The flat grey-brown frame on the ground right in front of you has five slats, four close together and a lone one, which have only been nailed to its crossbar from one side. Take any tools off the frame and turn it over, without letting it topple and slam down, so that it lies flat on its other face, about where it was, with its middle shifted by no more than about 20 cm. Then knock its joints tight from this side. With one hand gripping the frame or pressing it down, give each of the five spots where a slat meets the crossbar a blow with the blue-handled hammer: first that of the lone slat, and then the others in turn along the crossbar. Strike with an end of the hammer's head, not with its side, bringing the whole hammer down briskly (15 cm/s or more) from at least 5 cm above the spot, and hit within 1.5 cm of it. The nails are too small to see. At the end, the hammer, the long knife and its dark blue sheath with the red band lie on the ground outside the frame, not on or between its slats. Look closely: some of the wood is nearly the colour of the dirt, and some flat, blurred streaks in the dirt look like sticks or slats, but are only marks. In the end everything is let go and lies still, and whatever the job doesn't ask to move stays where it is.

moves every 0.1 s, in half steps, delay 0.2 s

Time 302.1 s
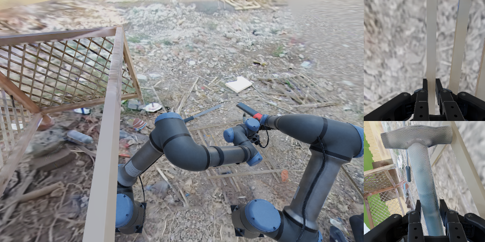C549 R616720425407532519526593474030 L592732374500600500519500402014

R502500498500500500470
hold
hold
hold
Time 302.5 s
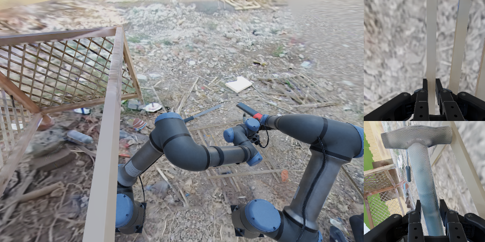C549 R617720425407532519526593474030 L592732374500600500519500402014

R491466521
R481430544
R487394516
R505386470500500500474
R510422459502500500474
R505464483502500498474
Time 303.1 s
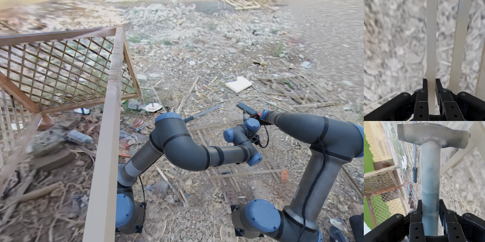C549 R616704426407532518526593473026 L592732374500600500519500402014

R500496500
R500496502
R500494502
R498494502
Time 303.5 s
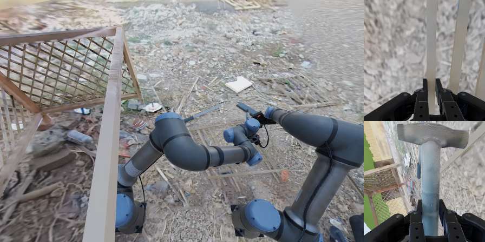C549 R616702424407532518527593474026 L592732374500600500519500402014

R498494502
R500496502
hold
hold
R504502488498498500490
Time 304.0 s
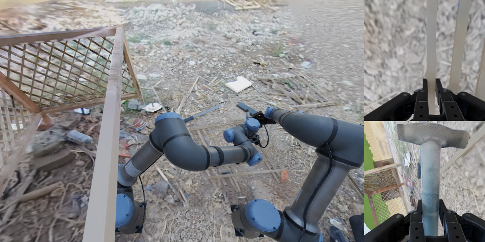C549 R616701424407532518527593474026 L592732374500600500519500402014

R517512458499492496490
R532520414498484490490
R544520371498474488490
R546510333497466491490
R545496313498460498490
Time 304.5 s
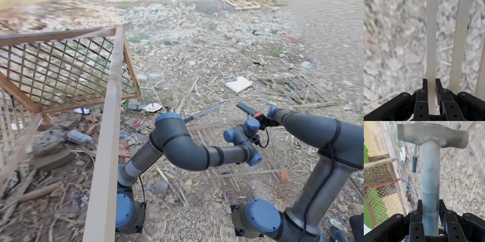C549 R621704408407537507535591476026 L592732374500600500519500402014

R540478310499460504490
R533466325498464510490
R524462356500470512490
R514472407500480510490
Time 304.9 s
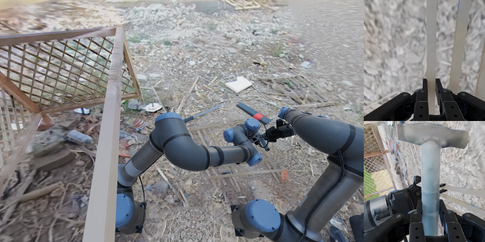C549 R628701378407536487537591484026 L592732374500600500519500402014

R505486456501490504490
R502498488
hold
hold
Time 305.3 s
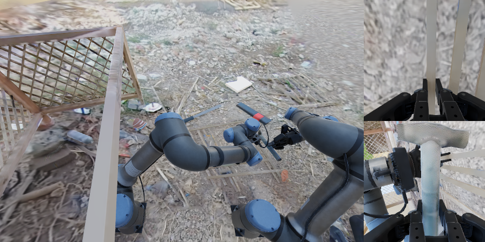C549 R630697366408532479535593488026 L592732374500600500519500402014

hold
R525548484
R568636452
R583672436
R550614453
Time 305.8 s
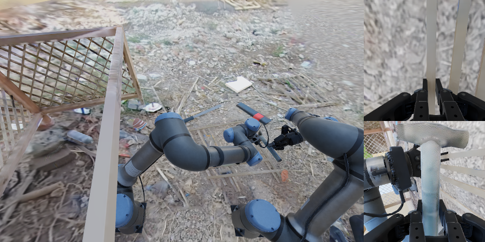C549 R634706364408532479535593488026 L592732374500600500519500402014

R513536484
R503518494500500500472
R510530489500500500473
R498504500498500500470
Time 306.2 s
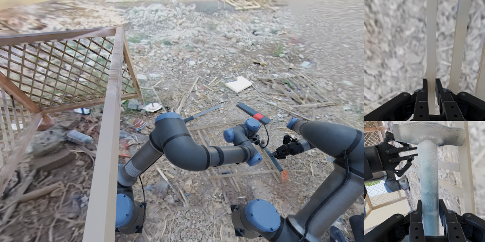C549 R641720358408532479535593488030 L592732374500600500519500402014

R500502500498500500470
R500502500498500500470
hold
hold
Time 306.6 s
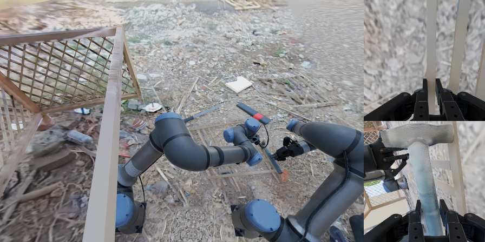C549 R641720358408532479535593487030 L592732374500600500519500402014

R481468515
R465432531
R457410514
R465418480500500500474
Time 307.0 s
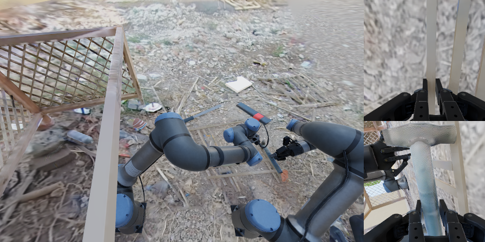C549 R637713361408532479535593487026 L592732374500600500519500402014

R470426457500500500474
R471426455500500502474
R482452471
R492480487
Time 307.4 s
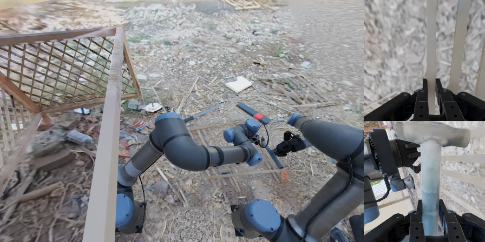C549 R632700356408532479535593487026 L592732374500600500519500402014

hold
hold
R526548486
R570636454
R584672438
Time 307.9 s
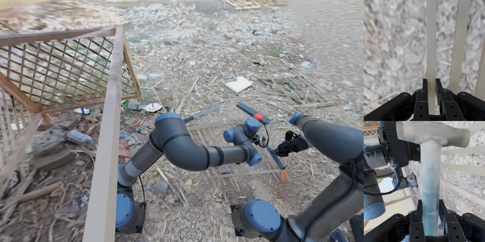C549 R632699354408531479535593487026 L592732374500600500519500402014

R553612456
R516534486
R502502500500500498470
R500502502500500498470
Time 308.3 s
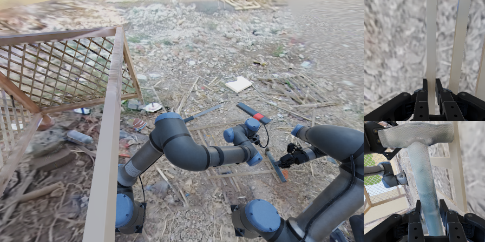C549 R642720346407531479534593487030 L592732374500600500519500402014

R500502502500500498470
hold
hold
R483466518
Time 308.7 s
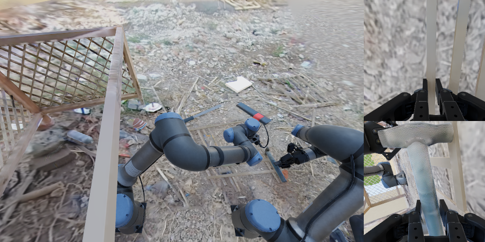C549 R642720346408532479535593487030 L592732374500600500519500402014

R465430533
R457410514
R464420484500500500474
R470426461500500500474
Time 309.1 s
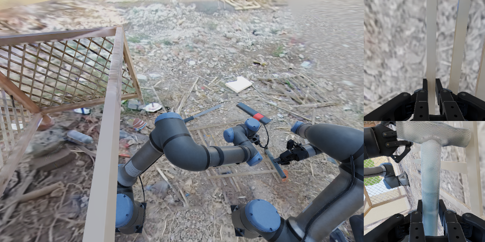C549 R637709349408532479535593487026 L592732374500600500519500402014

R470426461500500500474
R480452475
R491480491
hold
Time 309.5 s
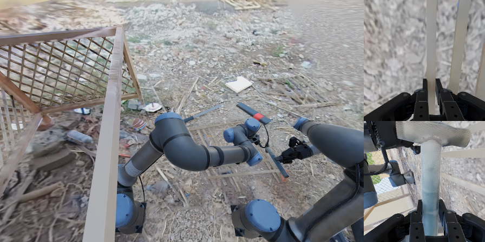C549 R633698343408532479535593487026 L592732374500600500519500402014

hold
R528546486
R576632455
R592668439
R557610458
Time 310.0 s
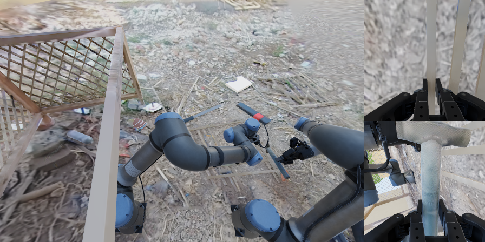C549 R638707340408532479535593488026 L592732374500600500519500402014

R516534486
R502502500500500500470
R502502500500500500470
R502502500500500500470
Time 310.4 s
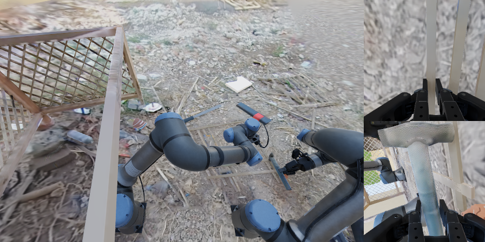C549 R645720335408532479535593487030 L592732374500600500519500402014

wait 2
R483466518
R467430533
R460410498
R469420449500500500474
